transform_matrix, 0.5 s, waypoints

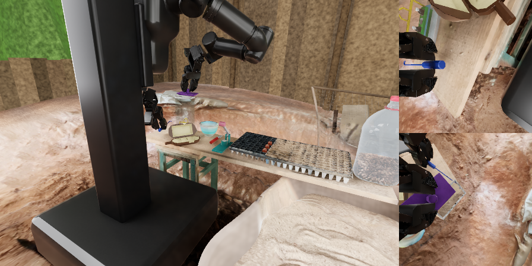R 349 49 285, 41 50 -76, 78 -63 0, 18. L 241 180 59, 51 19 -84, -39 92 -3, 17. Camera -701 -649 447, 82 48 -32, 51 -86 0
right matrix: 0.478 0.778 0.406 0.349 0.594 -0.628 0.503 0.049 0.647 0.001 -0.763 0.285; gripper: 0.018
left matrix: -0.767 -0.390 0.509 0.241 -0.344 0.920 0.186 0.180 -0.541 -0.033 -0.840 0.059; gripper: 0.017

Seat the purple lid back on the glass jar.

right matrix: 0.478 0.779 0.406 0.349 0.595 -0.627 0.503 0.049 0.646 0.001 -0.763 0.285; gripper: 0.000
left matrix: -0.766 -0.344 0.544 0.232 -0.281 0.939 0.198 0.179 -0.579 -0.001 -0.816 0.019; gripper: 0.000
